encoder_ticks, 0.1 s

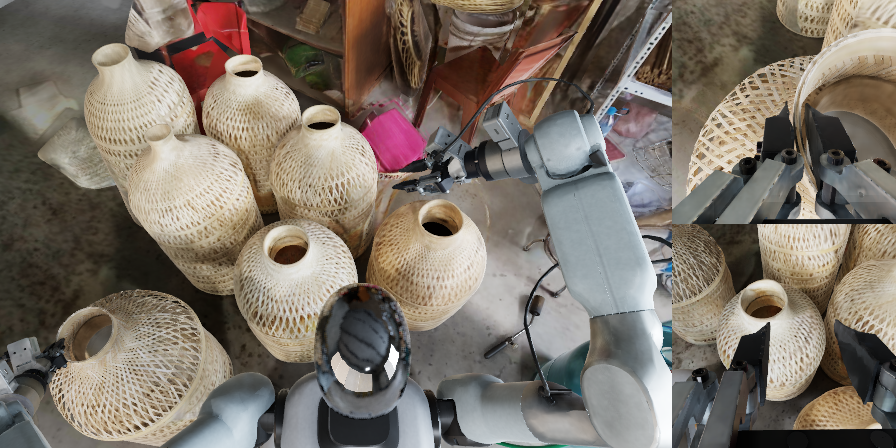R joints -51 -68 39 87 119 -28 -76, 397 -88 987, 29 71 -64, 93 -38 0, 41. L joints 20 67 58 -106 -112 5 34, 162 706 656, 70 27 -66, 39 -92 3, 10. Camera -103 31 1614, 53 1 -85, 1 -100 -1
1465,1273,2487,3033,3407,1734,1186,41,2271,2805,2710,837,770,2109,2433,10

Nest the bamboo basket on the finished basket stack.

1465,1273,2487,3033,3407,1734,1186,42,2270,2804,2712,836,771,2106,2432,40
